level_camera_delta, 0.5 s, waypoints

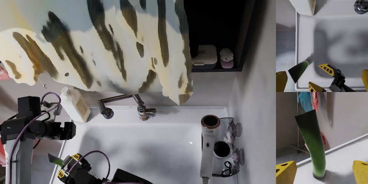R -456 935 363, -79 14 59, 60 -1 80, 69. L -421 741 425, 4 89 45, 100 0 -9, 94. Camera 1035, -13 79 61, 99 16 0

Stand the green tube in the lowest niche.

R495514500498500499501 L500500499500501499501
